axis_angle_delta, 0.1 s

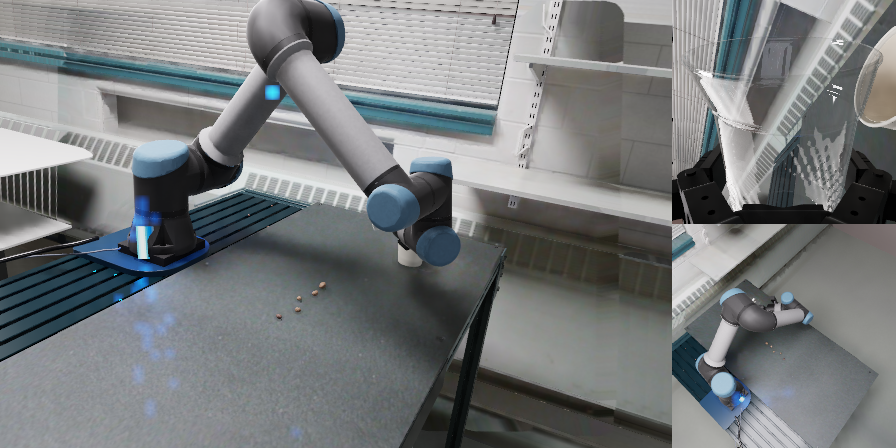R 449 265 144, -61 78 -12, 35 13 -93, 70. Camera 820 -839 532, -39 85 -35, 89 45 9

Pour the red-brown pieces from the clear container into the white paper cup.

position: 0.7 -2.5 -1.8; rotation: 0.55 -0.83 0.09 21.9; gripper: 3.0
